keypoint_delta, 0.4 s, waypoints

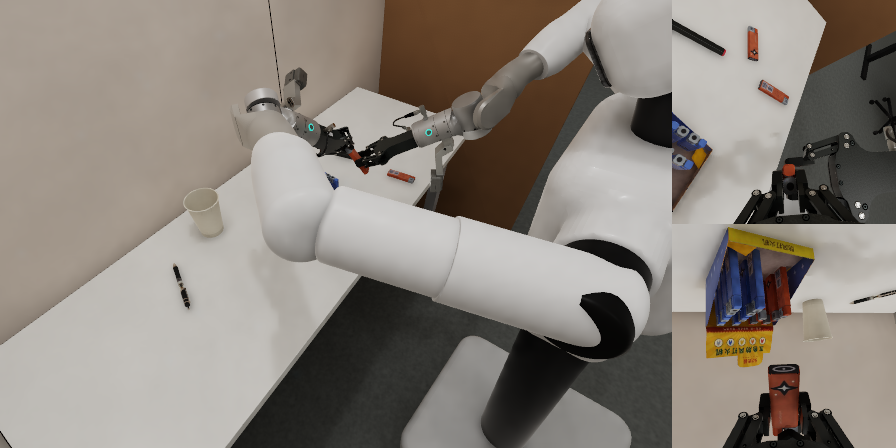R 53 555 712, -86 50 11, -18 -9 -98, 25. L 20 525 718, 56 64 52, 78 -61 -9, 12. Camera 750, -1 74 67, 100 1 0

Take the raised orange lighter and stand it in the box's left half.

R501500500503500515498498485 L500501499491507501510493499
